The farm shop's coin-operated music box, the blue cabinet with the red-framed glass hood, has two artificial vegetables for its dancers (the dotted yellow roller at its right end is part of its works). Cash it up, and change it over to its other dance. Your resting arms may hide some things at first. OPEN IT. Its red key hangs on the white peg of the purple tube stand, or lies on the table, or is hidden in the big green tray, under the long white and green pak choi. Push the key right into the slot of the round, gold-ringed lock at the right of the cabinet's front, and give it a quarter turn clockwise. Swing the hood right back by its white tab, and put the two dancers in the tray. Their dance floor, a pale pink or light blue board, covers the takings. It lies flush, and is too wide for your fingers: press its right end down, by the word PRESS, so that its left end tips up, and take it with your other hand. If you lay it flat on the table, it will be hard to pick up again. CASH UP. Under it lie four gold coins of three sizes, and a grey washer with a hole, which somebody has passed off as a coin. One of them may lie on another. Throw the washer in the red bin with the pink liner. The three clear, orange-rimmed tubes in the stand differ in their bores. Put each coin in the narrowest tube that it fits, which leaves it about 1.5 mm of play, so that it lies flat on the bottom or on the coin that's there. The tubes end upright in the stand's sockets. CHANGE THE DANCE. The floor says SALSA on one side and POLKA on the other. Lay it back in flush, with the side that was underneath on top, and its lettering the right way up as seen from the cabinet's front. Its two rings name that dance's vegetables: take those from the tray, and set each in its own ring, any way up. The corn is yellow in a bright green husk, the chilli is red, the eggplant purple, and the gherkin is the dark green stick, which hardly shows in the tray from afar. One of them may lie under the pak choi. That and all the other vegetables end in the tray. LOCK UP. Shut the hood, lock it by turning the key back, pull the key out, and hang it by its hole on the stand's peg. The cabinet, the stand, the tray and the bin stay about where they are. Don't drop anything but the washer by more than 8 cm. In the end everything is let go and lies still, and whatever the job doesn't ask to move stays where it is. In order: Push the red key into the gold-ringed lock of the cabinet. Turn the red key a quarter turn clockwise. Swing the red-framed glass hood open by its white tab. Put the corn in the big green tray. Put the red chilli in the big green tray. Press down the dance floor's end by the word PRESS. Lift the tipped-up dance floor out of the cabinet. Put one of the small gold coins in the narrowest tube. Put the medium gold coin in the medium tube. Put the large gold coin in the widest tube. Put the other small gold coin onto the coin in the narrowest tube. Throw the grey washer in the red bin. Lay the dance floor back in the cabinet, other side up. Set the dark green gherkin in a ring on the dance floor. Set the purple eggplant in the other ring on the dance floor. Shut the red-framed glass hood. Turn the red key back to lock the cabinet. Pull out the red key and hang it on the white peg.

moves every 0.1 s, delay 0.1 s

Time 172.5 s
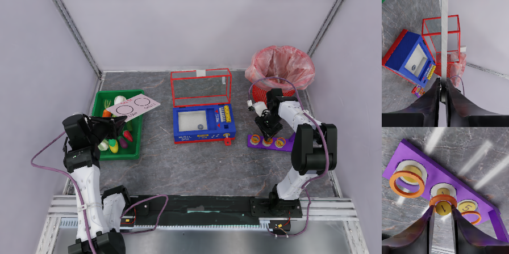C560 R578725361495599510583498556021 L433668361523543587511410542006

R500500500500501500509
R500500500500501500506
hold
R498481500
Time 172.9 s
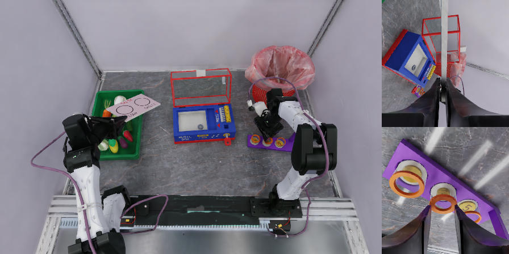C560 R578725361495599510583498555029 L433668361523543587511410542006

R497463500
R483463505503504501506
R469468512508507502506
R462479511510509502500
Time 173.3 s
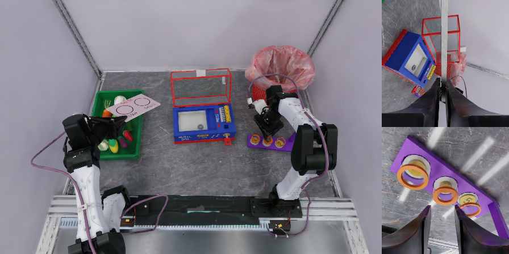C560 R575720361496600509584499554033 L433668361523543587511410542006

R458481511511512503500
R459479516513514503500
R457478519515516503500
R467478520514513503500
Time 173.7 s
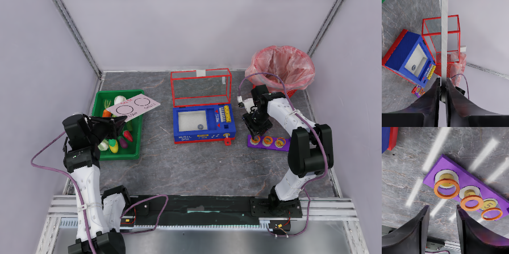C560 R562719361495599511587498548035 L433668361523543587511410542006

R466475523515514504500
R464472526517514504500
R458471528518515504500
R464474524516512504500
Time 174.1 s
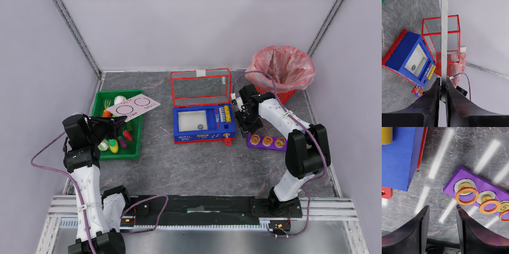C560 R549717364497598520592495538035 L433668361523543587511410542006

R464475525515513505500
R465476525514514504500
R458475526515515504500
R463479523513511504500
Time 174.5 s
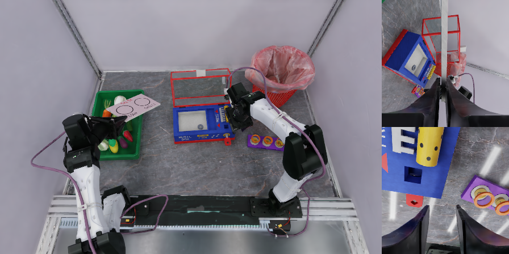C560 R538712367497596528596494529035 L433668361523543587511410542006

R464481522513513504500
R465480523513514504500
R458477526514515504500
R464478523513512504500
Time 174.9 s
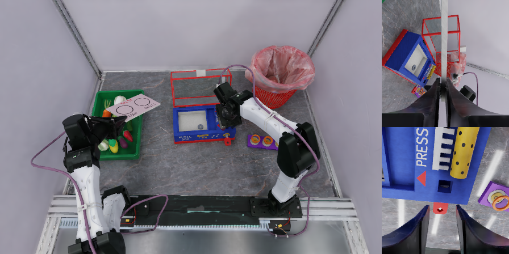C560 R527710370499594535598494520035 L433668361523543587511410542006

R465478521512513504500
R467478520512514503500
R460475522513515503500
R467479517511511503500
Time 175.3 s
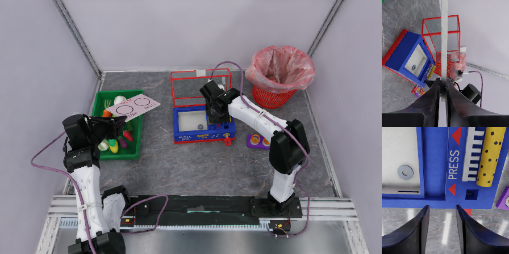C560 R514707374500590543599495510035 L433668361523543587511410542006

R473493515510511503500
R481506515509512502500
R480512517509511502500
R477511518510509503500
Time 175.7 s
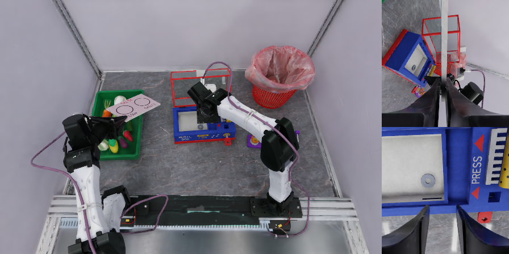C560 R507710376504589546600495502035 L433668361523543587511410542006

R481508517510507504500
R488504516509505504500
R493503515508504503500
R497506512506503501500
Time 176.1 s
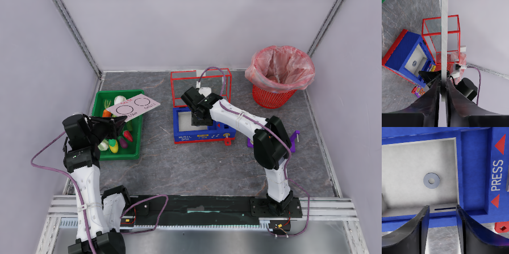C560 R503714377503587549600497498035 L433668361523543587511410542006

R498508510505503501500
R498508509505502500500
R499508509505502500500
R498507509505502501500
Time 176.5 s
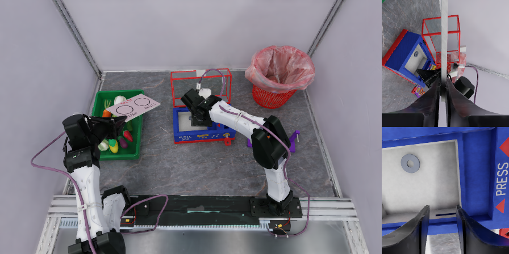C560 R503717378504587549600497497035 L433668361523543587511410542006

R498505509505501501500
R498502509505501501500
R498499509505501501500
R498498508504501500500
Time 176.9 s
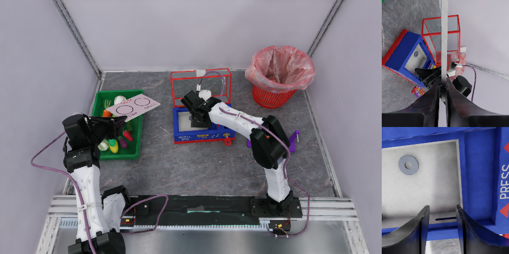C560 R502718378504586550600498496035 L433668361523543587511410542006

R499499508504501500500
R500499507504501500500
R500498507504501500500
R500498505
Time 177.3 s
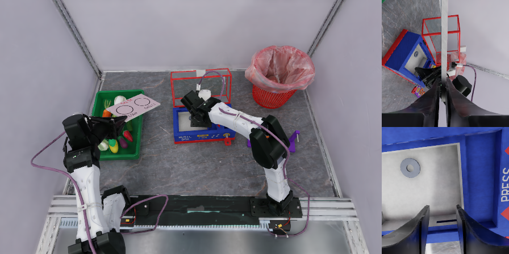C560 R502718379504586551600498496035 L433668361523543587511410542006

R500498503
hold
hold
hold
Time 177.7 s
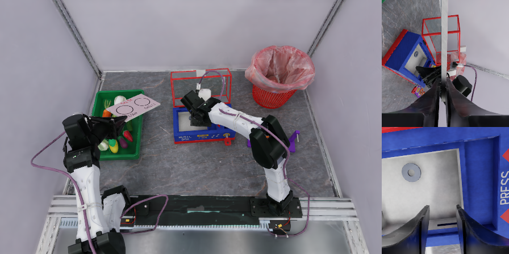C560 R502718380504584553600498495035 L433668361523543587511410542006

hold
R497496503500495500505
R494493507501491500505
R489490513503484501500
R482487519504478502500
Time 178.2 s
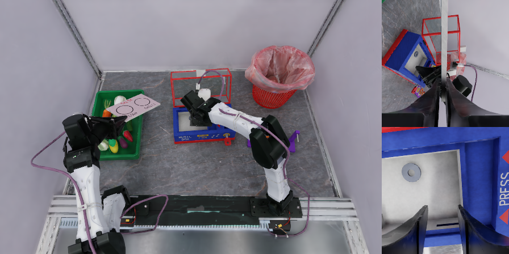C560 R502718381503584554600496500039 L433668361523543587511410542006

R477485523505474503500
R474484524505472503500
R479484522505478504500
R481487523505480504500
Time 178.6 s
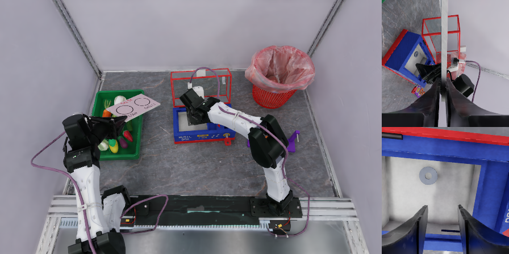C560 R497717384491583556597496522039 L433668361523543587511410542006

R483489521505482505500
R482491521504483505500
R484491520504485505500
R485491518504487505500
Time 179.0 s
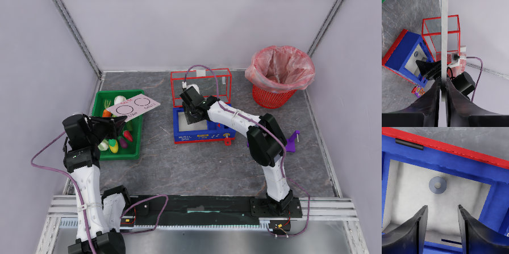C560 R494718386484582555594495535039 L433668361523543587511410542006

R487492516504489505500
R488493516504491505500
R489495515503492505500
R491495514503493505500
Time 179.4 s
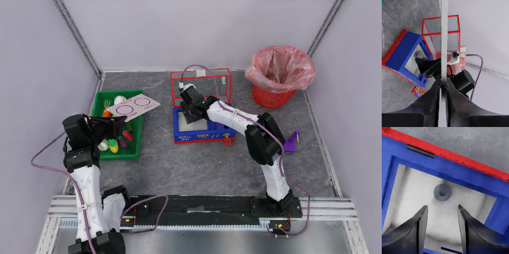C560 R493719388479581555591495541039 L433668361523543587511410542006

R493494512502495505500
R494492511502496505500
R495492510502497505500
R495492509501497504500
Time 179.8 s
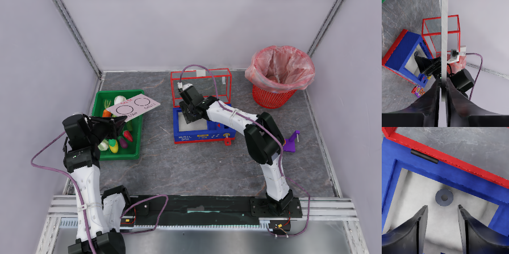C560 R491719389477580555590495544039 L433668361523543587511410542006

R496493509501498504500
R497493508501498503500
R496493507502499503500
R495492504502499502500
